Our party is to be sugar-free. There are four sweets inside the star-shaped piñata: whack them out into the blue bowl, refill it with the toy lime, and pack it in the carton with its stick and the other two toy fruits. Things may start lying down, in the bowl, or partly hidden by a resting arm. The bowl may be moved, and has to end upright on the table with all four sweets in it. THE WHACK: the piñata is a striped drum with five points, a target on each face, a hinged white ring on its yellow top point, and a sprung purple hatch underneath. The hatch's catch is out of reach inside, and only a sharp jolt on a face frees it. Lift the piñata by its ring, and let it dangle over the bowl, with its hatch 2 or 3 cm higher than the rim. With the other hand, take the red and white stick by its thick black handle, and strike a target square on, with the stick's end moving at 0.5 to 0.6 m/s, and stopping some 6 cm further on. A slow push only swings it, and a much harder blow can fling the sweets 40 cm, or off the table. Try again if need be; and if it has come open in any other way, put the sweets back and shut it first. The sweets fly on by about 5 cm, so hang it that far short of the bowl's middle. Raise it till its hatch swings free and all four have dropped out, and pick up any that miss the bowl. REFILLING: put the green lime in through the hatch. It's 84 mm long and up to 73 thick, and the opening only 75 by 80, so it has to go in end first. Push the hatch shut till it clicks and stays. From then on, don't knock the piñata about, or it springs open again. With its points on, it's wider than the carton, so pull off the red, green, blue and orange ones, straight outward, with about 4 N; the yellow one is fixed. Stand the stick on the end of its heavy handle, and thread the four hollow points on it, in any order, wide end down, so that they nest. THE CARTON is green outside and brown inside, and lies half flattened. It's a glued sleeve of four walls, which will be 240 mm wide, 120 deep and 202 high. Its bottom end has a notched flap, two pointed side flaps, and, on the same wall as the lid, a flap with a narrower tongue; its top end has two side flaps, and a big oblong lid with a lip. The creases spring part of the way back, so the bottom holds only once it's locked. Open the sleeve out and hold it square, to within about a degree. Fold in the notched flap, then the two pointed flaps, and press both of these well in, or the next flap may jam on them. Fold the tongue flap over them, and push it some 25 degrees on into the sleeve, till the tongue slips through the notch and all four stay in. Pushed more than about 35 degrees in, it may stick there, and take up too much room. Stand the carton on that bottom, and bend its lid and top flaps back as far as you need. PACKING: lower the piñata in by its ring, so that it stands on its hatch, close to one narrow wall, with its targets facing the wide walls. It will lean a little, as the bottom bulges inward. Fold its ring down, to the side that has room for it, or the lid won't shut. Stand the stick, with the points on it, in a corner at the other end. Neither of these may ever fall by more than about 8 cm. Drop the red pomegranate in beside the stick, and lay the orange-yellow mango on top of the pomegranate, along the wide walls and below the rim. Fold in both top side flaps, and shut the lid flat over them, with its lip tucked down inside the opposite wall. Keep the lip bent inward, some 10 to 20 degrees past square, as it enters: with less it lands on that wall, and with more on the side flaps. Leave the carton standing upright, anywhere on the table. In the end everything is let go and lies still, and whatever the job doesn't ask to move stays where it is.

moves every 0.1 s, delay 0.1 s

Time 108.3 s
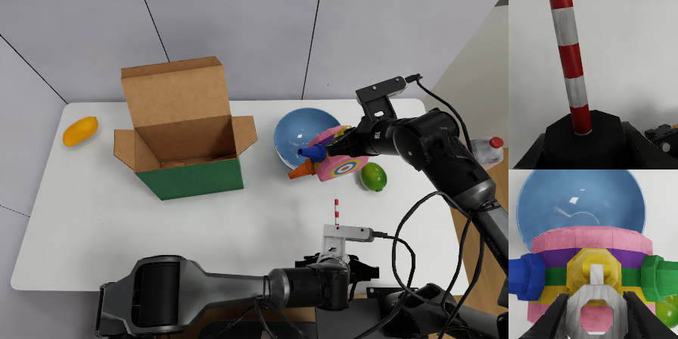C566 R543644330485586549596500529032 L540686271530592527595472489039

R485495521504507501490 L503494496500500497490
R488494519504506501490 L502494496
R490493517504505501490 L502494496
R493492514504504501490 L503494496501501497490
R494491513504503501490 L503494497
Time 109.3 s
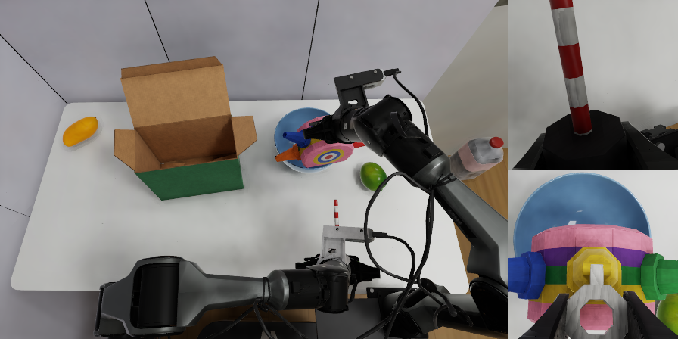C566 R537647338493586551599499515032 L540685271530591528595471491039

R498491507504501501490 L503494497
R499491506504500501490 L503495497
R499491506503500501490 L503494497
R499491505503499501490 L503494496
R499491505503500501490 L503494497
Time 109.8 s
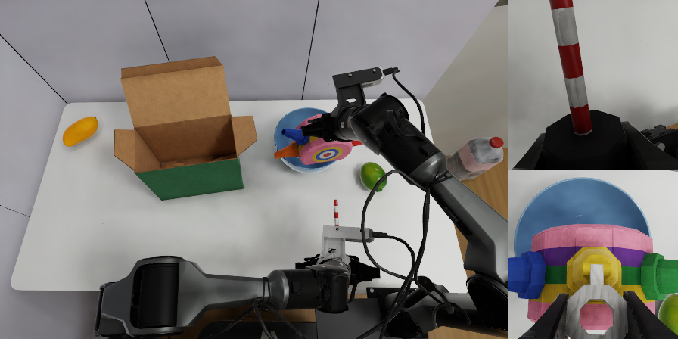C566 R536647339494585552599499514032 L540685271530591528595471491039

R499491505503500501490 L502495496
R499491505503500501490 L502495497
R499491505503500501490 L503495497
R499491505503500501490 L503494497
R499491505503500501490 L503494497
R499491505503500501490 L503494497
R499491505503500501490 L503494497
R499493504 L503494497
R500495503 L502495497
R500497502 L501497498
R500498501
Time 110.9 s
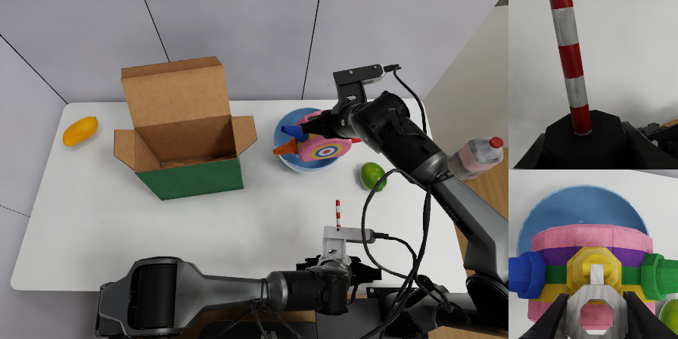C566 R536645340493584553599499514032 L541684270532590528595469489039

R500498501
R500498501
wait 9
L495499535
L491497570
L482496621
L475496654501499500490
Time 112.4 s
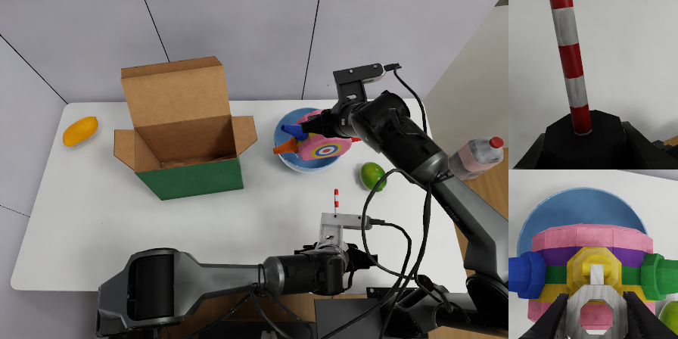C566 R536644340493584554599499514032 L539684282533590528594469489039

L483497612
L491500555
R501502499 L500501511
R501503497 L506499497
R501503498 L506499497
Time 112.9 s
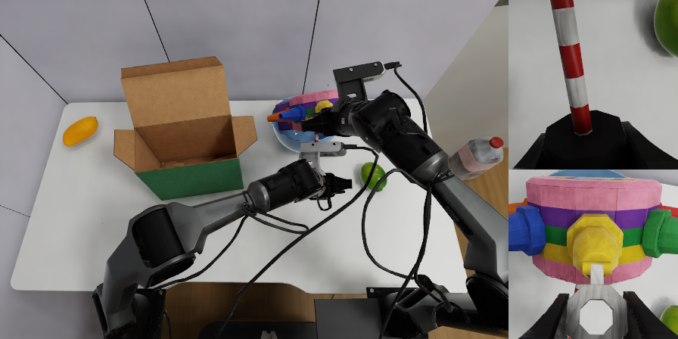C566 R536644341493583555599499514032 L533683316532590529595470490039

R501503498 L504499499
R501503498 L504500500
R501503498 L503500500
R501503498 L503499500
R501503498 L503499500
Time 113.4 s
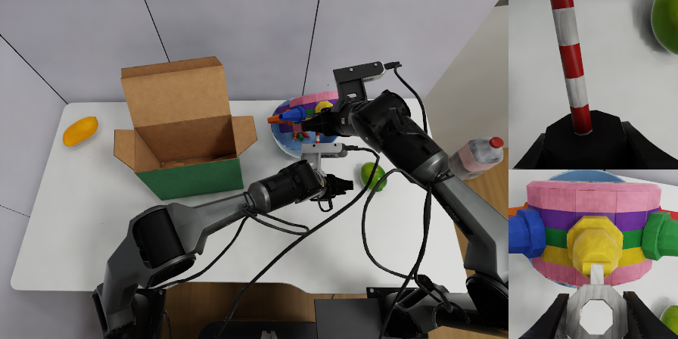C566 R536644341493583555599499514032 L533683316532590529595469490039

R501503498 L503500500
R501503498 L503500500
R501502498 L503499500
R501502498 L503499500
R501502498 L503500501
R501502499 L503500501
R501502499 L503499501
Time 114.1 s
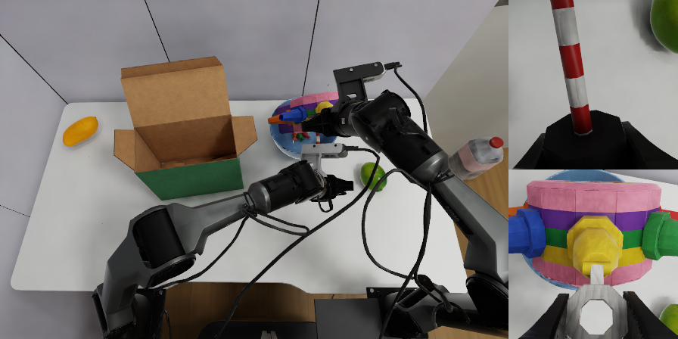C566 R536644341493583555599499514032 L533683315532590529595469490039

R500502499 L503499501
R500502499 L503499501
R500502499 L503499501
R500502499 L503499501
R500502499 L502499501
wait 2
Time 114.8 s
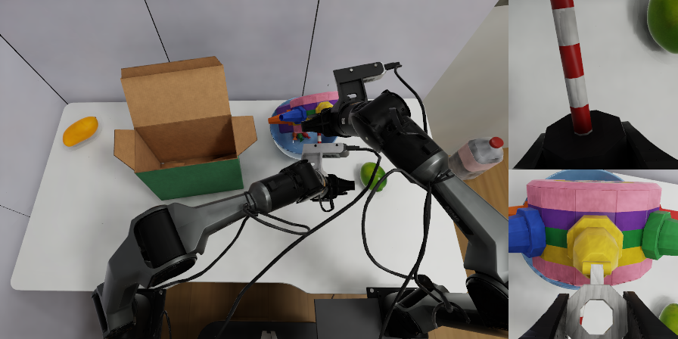C566 R536644341493583555599499514032 L534683315533590528594469489039

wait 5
L501500494
L502500488
R500499500 L504501474
R500498501 L506501461
R500498501 L505501466
R498494505502499500490 L506500465501501500490
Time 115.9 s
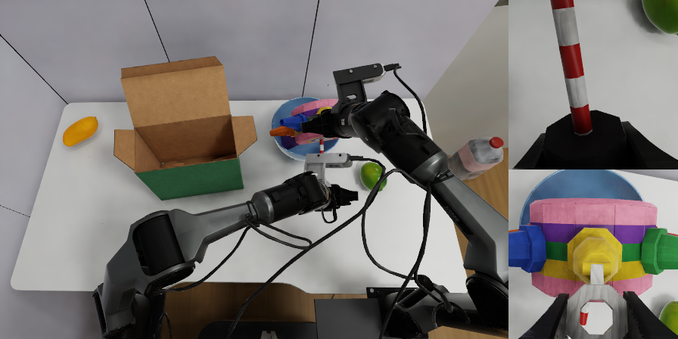C566 R536645340493584554599499514032 L535683308533591527595469490039

R497490509503499500490 L506500463
R497490509503499501490 L504500470501501499490
R496486513504498501490 L505503477503506497490
R496482517505498501490 L505506486505510495490
R495479520506498501490 L506509495508515493490
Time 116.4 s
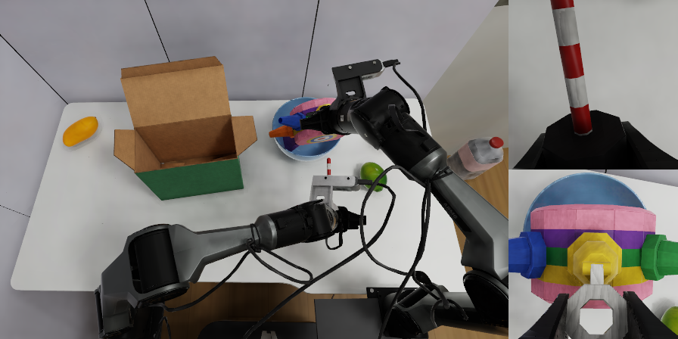C566 R535643342492583555599500515032 L538684296535590527594468486039

R496478521507498500490 L508511500511519492490
R496479521507498500490 L509511504513521491490
R496479521507499500490 L509511507514521490490
R497478521507499500490 L508510510514520489490
R497477521507499500490 L508509510515520489490
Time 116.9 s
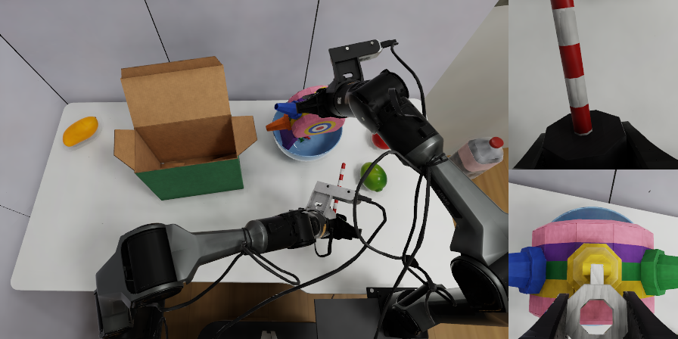C566 R532636349490579560599500517032 L541689297552581527583461459039

R498477521507498500490 L508509510516519489490
R498478520507498500490 L508510509516518488490
R499482517505499500490 L507512509516516488490
R499485513504499500490 L506513509517516489490
R500489509503499500490 L506511511519515489490
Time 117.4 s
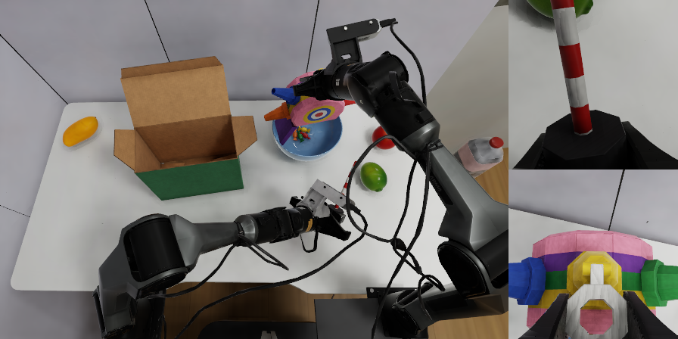C566 R531630356488575565598499519032 L544693302570566528563462433039

R501492506 L505509512519513488490
R501493505 L505507513519512487490
R501493504 L504506513519510486490
R501493504 L502504513520509486490
R501493504 L502503512521508486490
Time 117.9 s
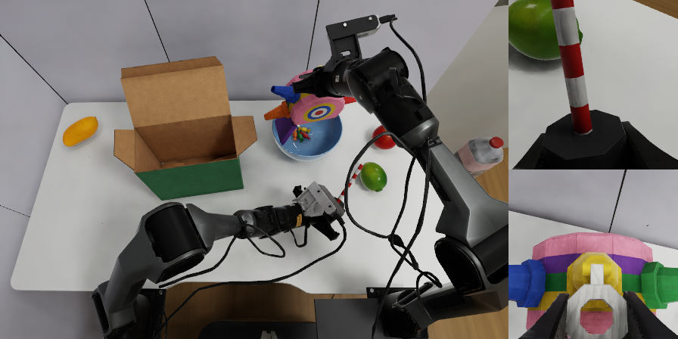C566 R530630357488575565598499519032 L546697309584546529544473414039

R501493504 L501501512522507486490
R501493504 L501500511522506486490
R501494503 L501500517520504486490
R500496503 L501499522519502486490
R500497502 L502499524514500488490
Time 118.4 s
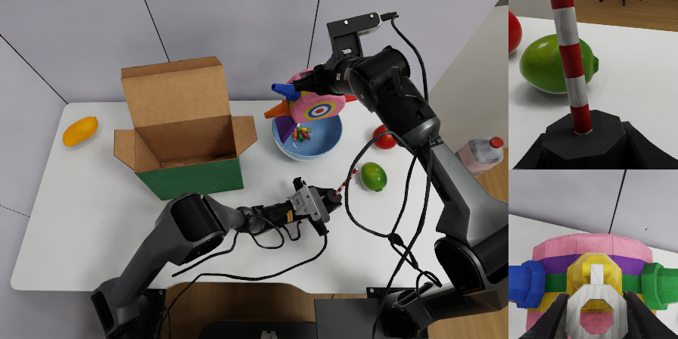C566 R531629358488574566598499520032 L547700316592523532535493407039

R500498501 L502499522509498491490
L502499517505498494490
L502499512503499495490
L502497507502500496490
L501499504501500496490
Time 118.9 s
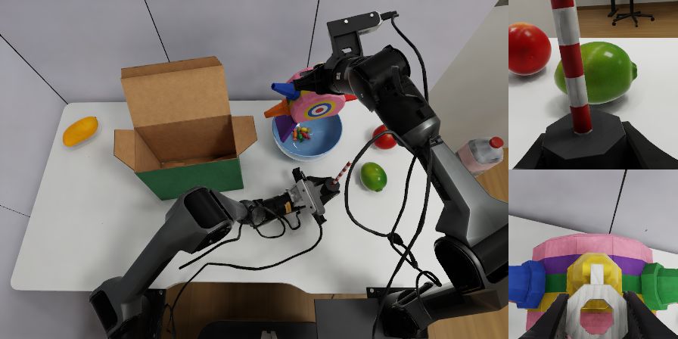C566 R531628358488574566598499520032 L547703325592513536537499407039

L501501501501500496490
L501503499501501497490
L501503499501501497490
L500502499501501497490
L500501499501501497490
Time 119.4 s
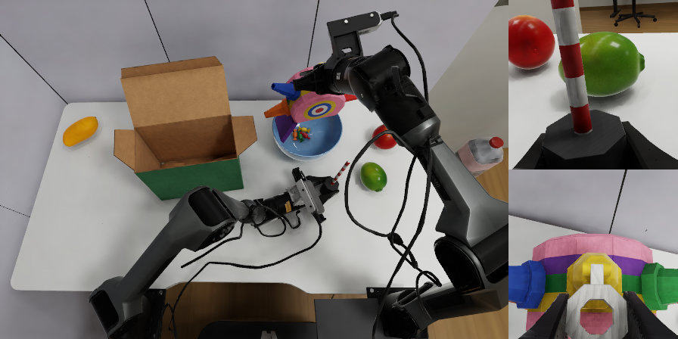C566 R531628358488574566598499520032 L548706326592513537537499407039

L500499498501501497490
L501497497501501497490
L500497497501501497490
L500497497
L500497498
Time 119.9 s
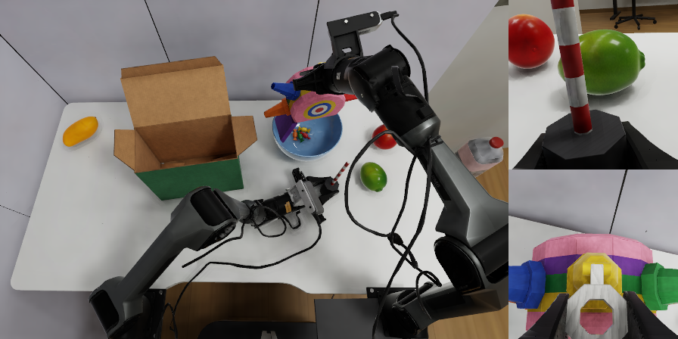C566 R530628358488574566598499520032 L548706327592512537537500407039

L500497498
L500497498
L500497498
L500497497
L500497498
L500497498
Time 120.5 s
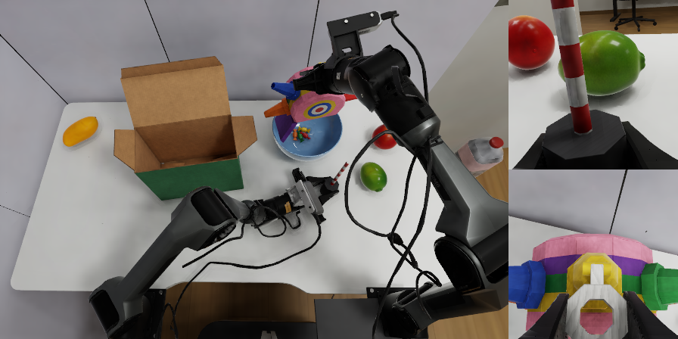C566 R530628358488574566598499520032 L548706327592511537537500407039

L499497498
L499497498
L499497498500500498530
L499497498500500498530
L499498498500500499525
L499501498500500500507
L499503499
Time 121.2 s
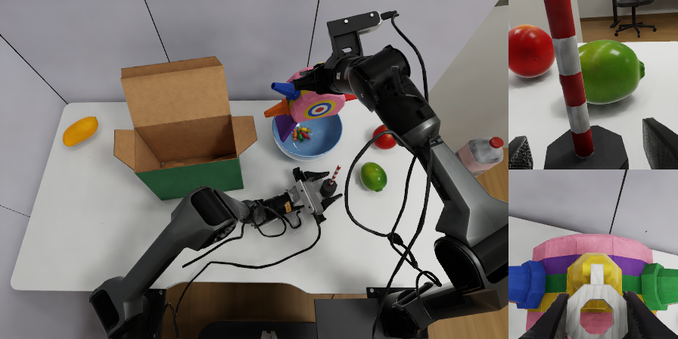C566 R530628358488574566598499520032 L548705327593508537537500407067

L498504499
L498504498
L498505498
L498506498
L498506498
L498506498
L498506498
L498505498
L498505498
L498505498
L493505496498500503487
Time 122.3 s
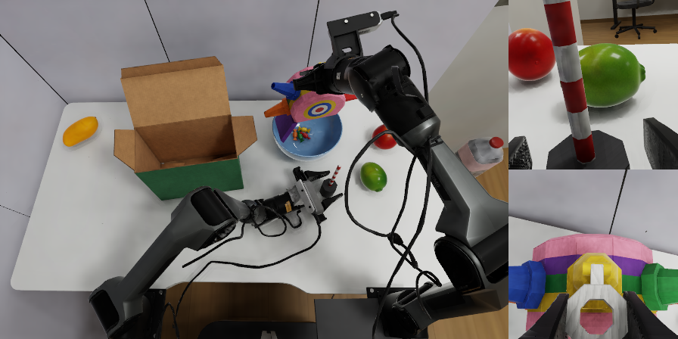C566 R530628358488574566598499520032 L548704327593507537537500407068

L489505494498500504487
L479504491497501506493
L471503488496501507500
R501499497500499500490 L466495484496503507500
R502498493501497499490 L465487481495505507500
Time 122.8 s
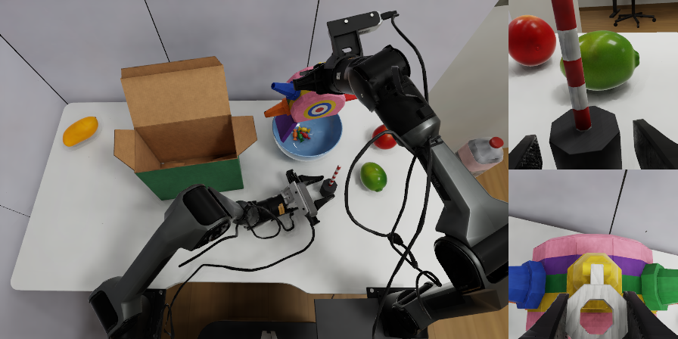C566 R530628358488574566598499520032 L542704324592514537537499407056

R502498493501497499490 L476488484497505505500
R503496487501494498490 L480482484496507503500
R503495481501492498490 L479480483495508503500
R504494477501490497490 L478477480494510503500
R504493474502489497490 L476475480495510504500
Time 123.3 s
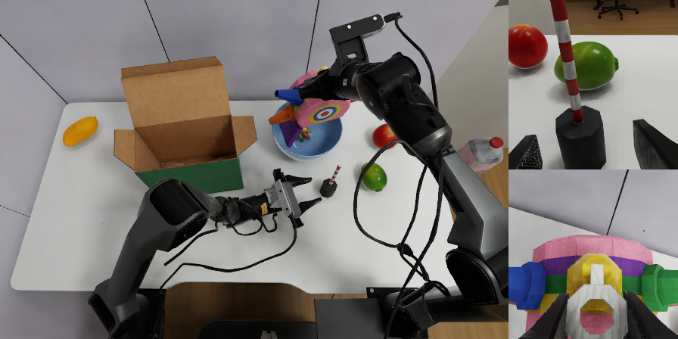C566 R532627353486573566596495527032 L532694319594518529530498405056

R504494472502488497490 L476474479496510504500
R503494471503487497490 L476474479497510504500
R501496471503487497490 L476475479498509505500
R500497471503486497490 L475475479499509505500
R499498471503486497490 L475475479500508505500
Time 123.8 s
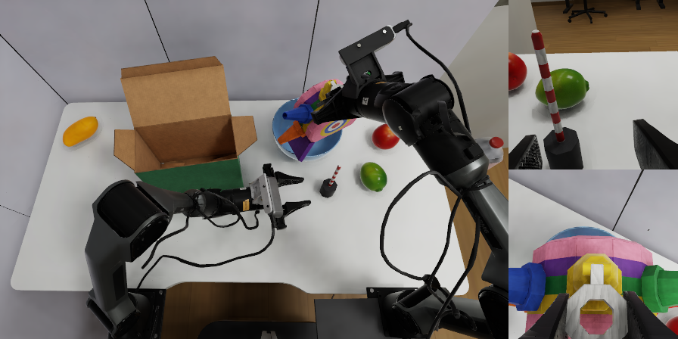C566 R534624342478572566590488542032 L523679312597519516517497401056

R496501470502485497490 L475475479502508506500
R493503470502485497490 L475475480504507506500
R491504471502485497490 L475476481505507507500
R489506472502484497490 L475476481506506507500
R487508472502484497490 L475477481508505507500
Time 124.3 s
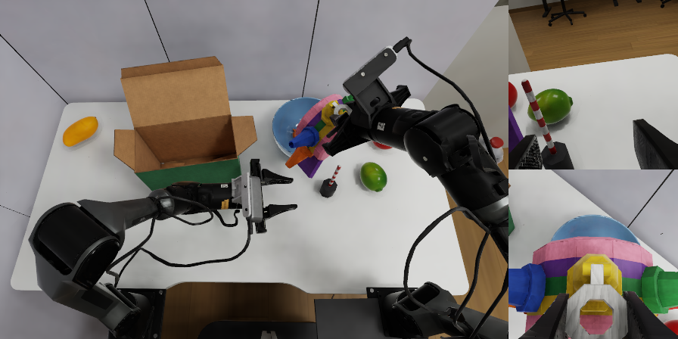C566 R534625331470571564579481558032 L514663305597521507506506400056

R486509473502484498490 L475477482509504507500
R484510473502483498490 L475477483511503508500
R483510473502483497490 L475477484512502508500
R484510475502484497490 L478481486511501508500
R482512473502482497490 L479483488511500508500
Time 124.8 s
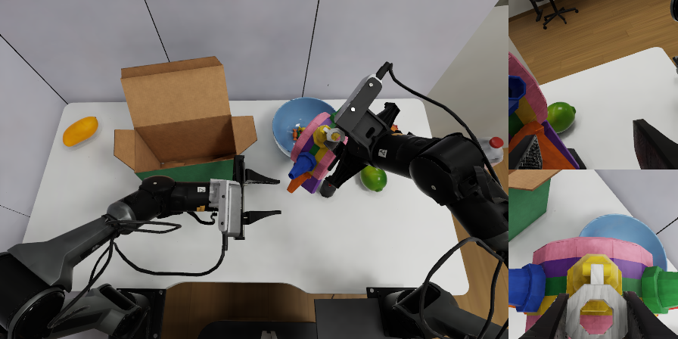C566 R530629320461571559563474573032 L505649298597525504498524403056

R480515471502479496490 L479483489511499507500
R478517469502477496490 L484489494508498506500
R477518468502477496490 L490495499505498504500
R478517468503477496490 L495501503502497503500
R479515471502479497490 L497503505500497502500
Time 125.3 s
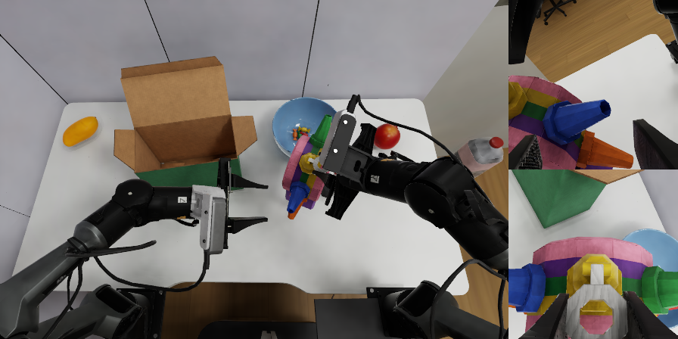C566 R523635309450572548537467587032 L499641293595530506494537407056

R483511477502484498490 L498503505499497502500
R486509481501487499490 L498504505499497502500
R488508483501489500490 L499503505499497502500
R489507485500489500490 L499503505
R489506486500491500490 L499503505
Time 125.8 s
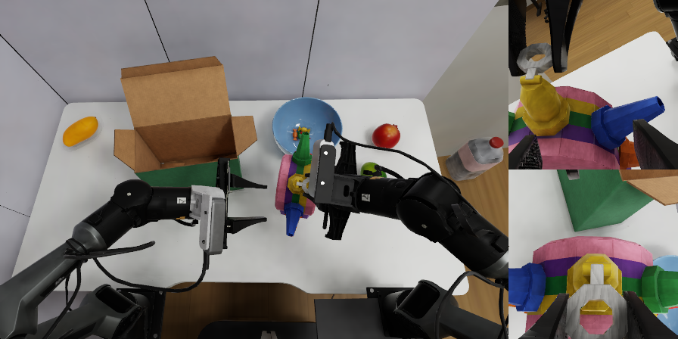C566 R518640301445573540517463591032 L499642294595531507494537407056

R490505488500492500490 L499502505
R492504490499494501490 L498502505
R493504491499495501490 L499502505
R493504490499495501490 L499502505
R492504489499494500490 L499502505
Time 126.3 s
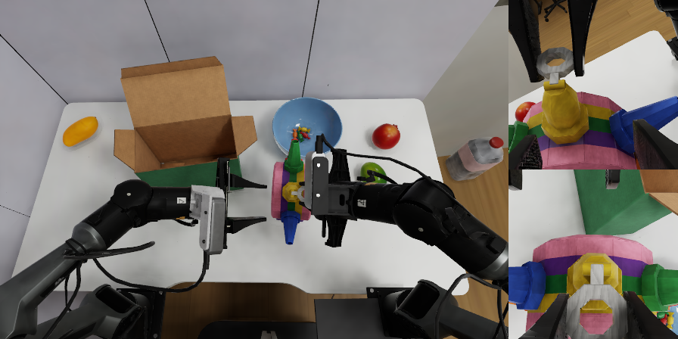C566 R516642298442573536508462592032 L499642294595531507495537407056

R494502491499495501490 L499503505
R495501493499497501490 L499502505
R496501495 L499502505
R497501496 L499502506
R497500496 L499503506
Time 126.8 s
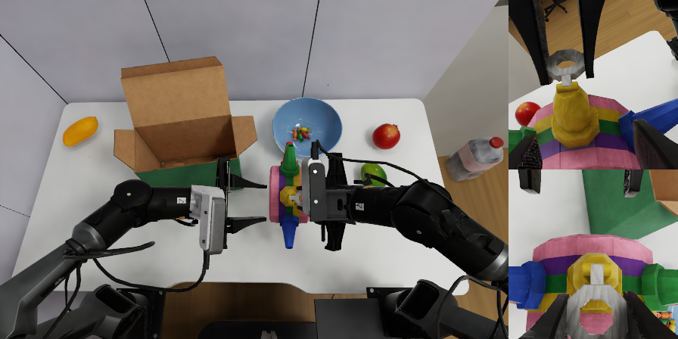C566 R515643296441573534504461592032 L499642294595531507495537407056

R497500496 L499503505
R497500496 L499503505
R497500497 L499503505
R498500497 L499503505
R498500497 L499503505
R498500497 L499503505
R498500497 L499503504
R498501498 L499502503
R498501498 L500501501
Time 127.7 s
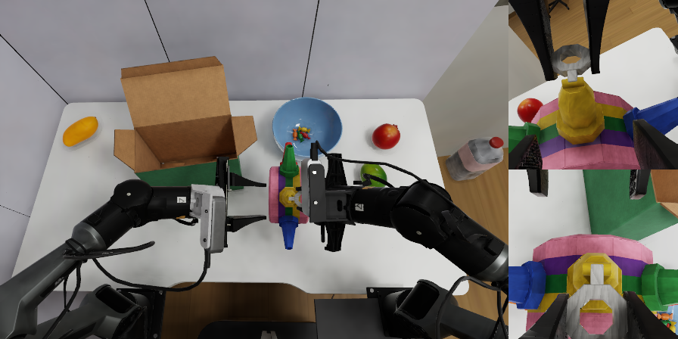C566 R515643296441573534504461592032 L499642295595531508496537407056

R498501498
R498500498
R498500498
R498500498
R499500498
R499500498
R499500498
R499500498
R498500498 L503501501500500499500
R499500498 L506502501501500498500
R499501499 L514504502502500497500
L520506503502499495500
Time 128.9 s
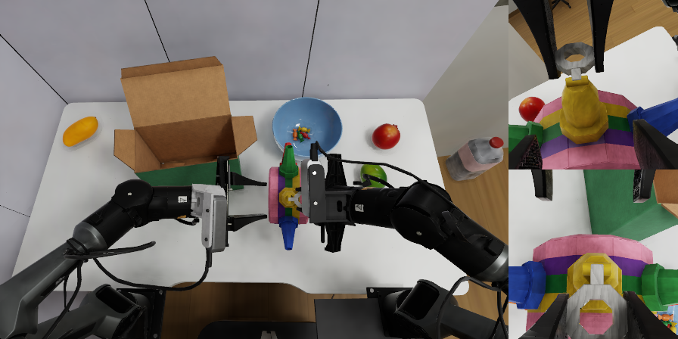C566 R515643296441573533503461592032 L500642295595531509497538407056

L523508504501498496500
L522508504501498497500
L517508503
L515507502499500499500
L513504502
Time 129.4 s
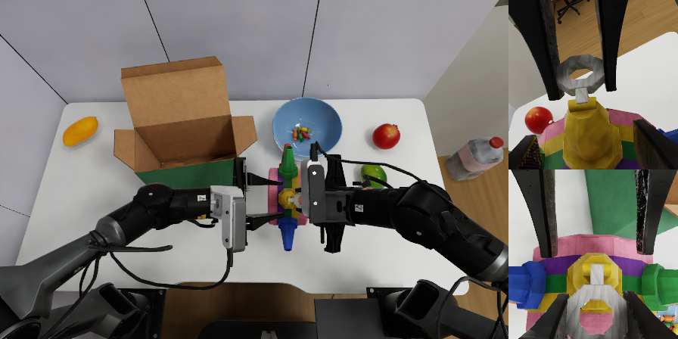C566 R514643295440573533504462592032 L508645296596527511499540408056

L512503501499502499500
L511502501
L510502501
L510502500500502499500
L510502501
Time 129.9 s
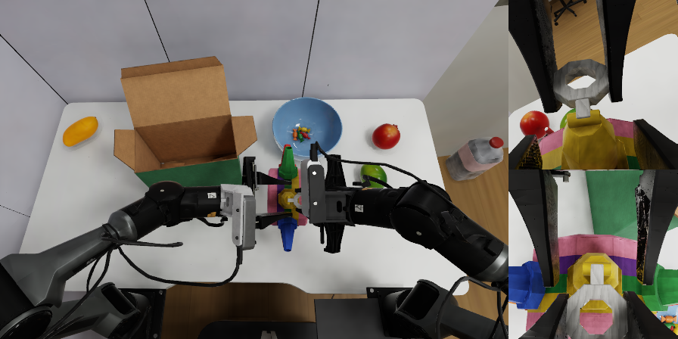C566 R514643295440573533504462592032 L512646297596527509498539408056

L508502500
L505501500
L503500500
L502500500
hold
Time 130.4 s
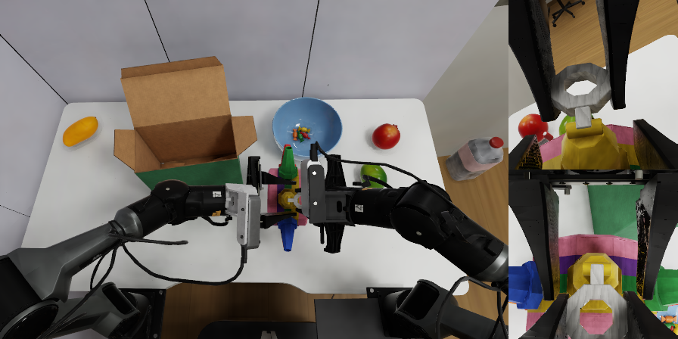C566 R514643295440573533504462592032 L514646297596527509497539408056

hold
hold
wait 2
L501500499499501500460
L501499499500501500460
L500499499500501500460
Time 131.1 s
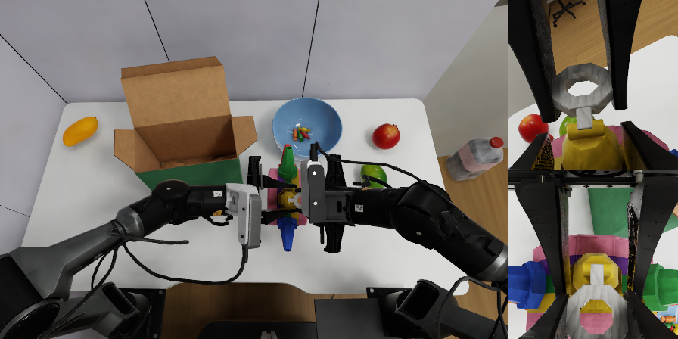C566 R514643295440573533504462592032 L514647297596527509497539408035

L500499500499501500473
L500499500499501500473
L500499500500500500473
hold
hold
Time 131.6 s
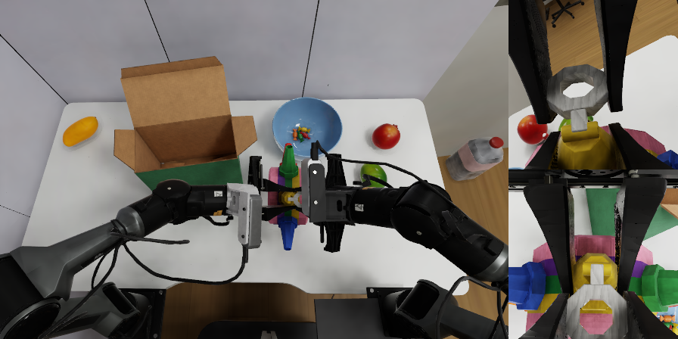C566 R514643296440573533504462592032 L514647297596527508497539408028

R500500499499500500540
R500500499499500500540
R501498498500500500540
R502496498500500499540
R507487496500500499527
R513478493500500499512
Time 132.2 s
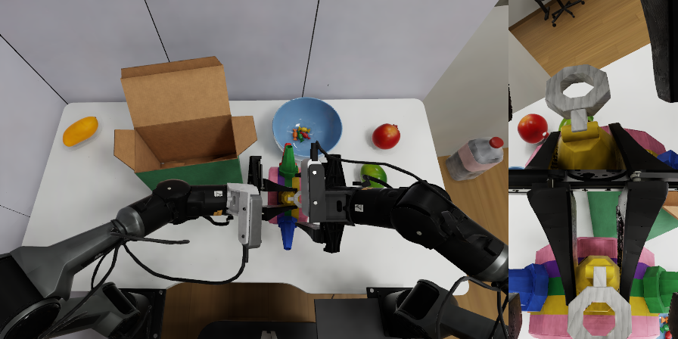C566 R514642295440573533504462592092 L514647298596527509497539408028

R520479496499502498500
R526484500498505497500
R531501508496510495500
R533514513495513495500
R528517513495512495500
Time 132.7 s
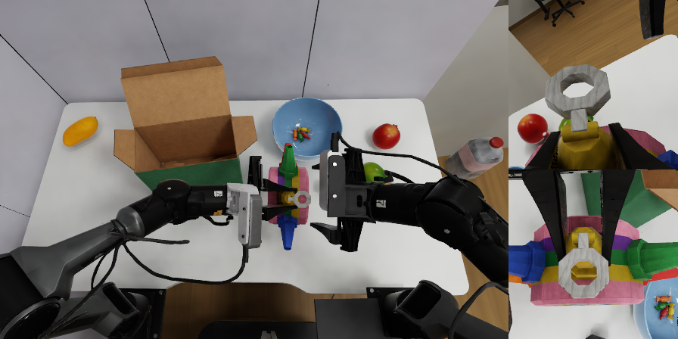C566 R522637296444575535510464593099 L514647298596527509497539408028

R528523514493512494500
R529527515491514494500
R527526514492513494500
R526529515489515494500
R528531516487517494500
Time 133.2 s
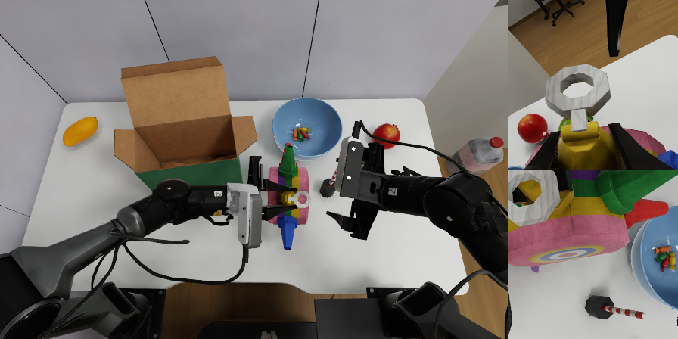C566 R533643302454580539525469592099 L514647298596527509497539408028

R530533518485519493500
R530534518484520493500
R530534518484520493500
R529531518485520493500
R529530518485520493500
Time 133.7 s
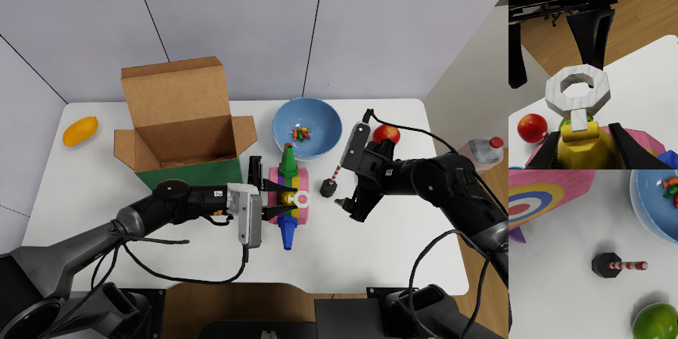C566 R543655310469589533547485587099 L514647298596527509497539408028

R529529519485520494500
R530528520485520494500
R530528521485520494500
R530529521485520494500
R531529521485520494500
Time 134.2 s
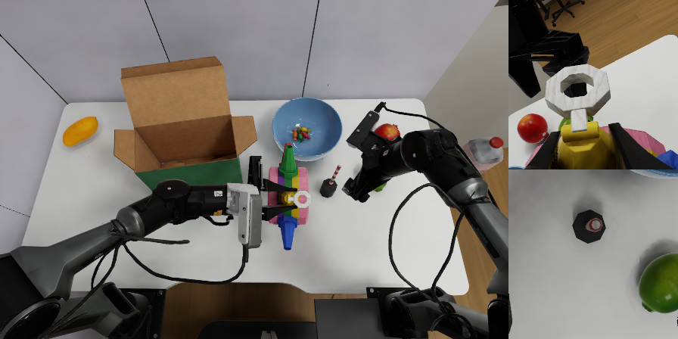C566 R553667318483596521569497572099 L514647298596527509497539408028

R523520514490514495500
R523520513490514495500
R525522516490515494500
R522519513491512495500
R524521514491514495500
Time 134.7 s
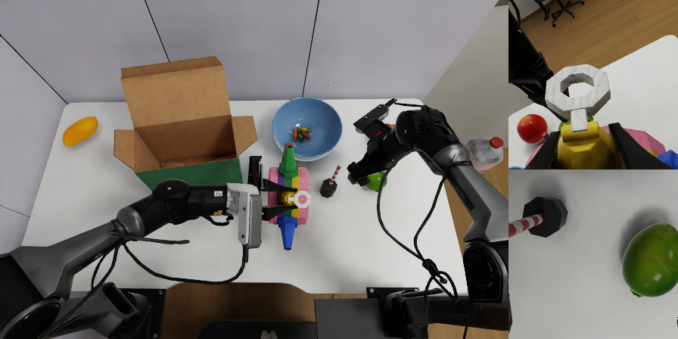C566 R561677326491599510583502555099 L514647298596527508497539408028

R526522515491514495500
R524521514491513495500
R523519512492512495500
R520516510493511495500
R519514508494510495500
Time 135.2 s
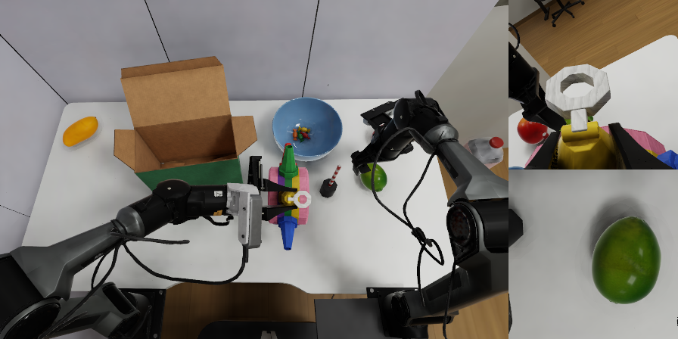C566 R568685333496600502592502540099 L514647298596527508497539408028

R517512506495508496500
R515510504495506497500
R513507503496505497500
R512506502496504497500
R511506501496504497500
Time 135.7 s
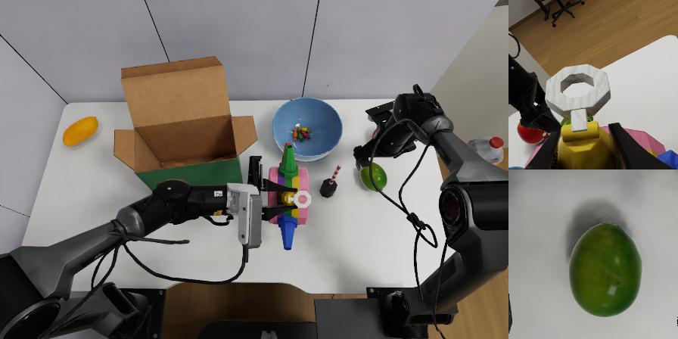C566 R572689337499600498595501531099 L514647298596527508497539408028

R512506501496504497500
R512507501496504497500
R511506500497504497500
R509504499497502498500
R508502498497501498500
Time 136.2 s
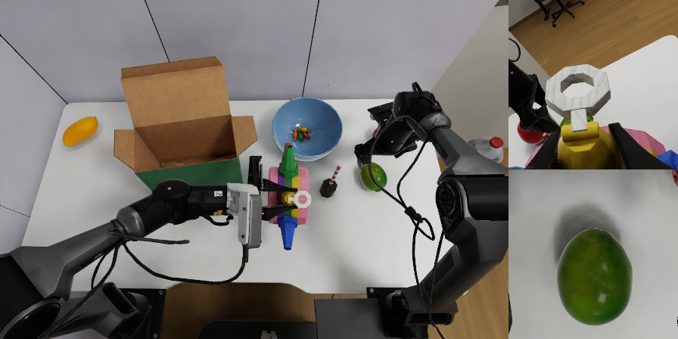C566 R574692338500600496596501527099 L514647298596527508497539408028

R507501498498501498500
R506500497498501498500
R506501497498500498500
R506501497498500498500
R506501497498500498500
R506501497498500498500
R506501497498500498500
R505500497
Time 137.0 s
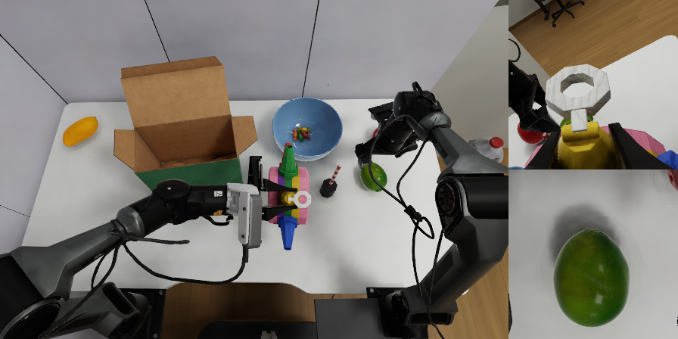C566 R575692338501600496596500526099 L514647298596527508497539408028

R504500497
R502500499
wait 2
R501503499
R501507498
R501516497501500500500
R500524496502499500500
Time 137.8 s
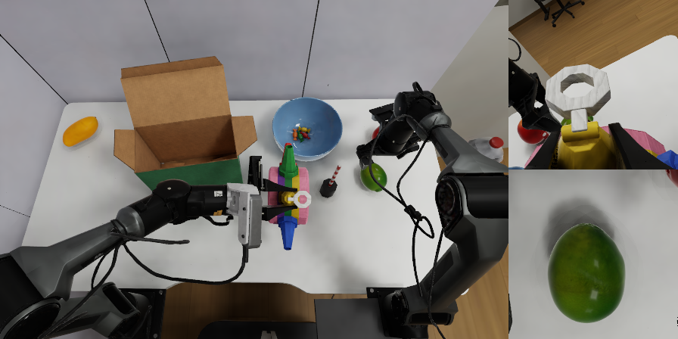C566 R576693337502600495596499526099 L514647297596527508497539408028

R500529496
R500528497
R500522497501498500500
R500518497500498500500
R500515497498499500500
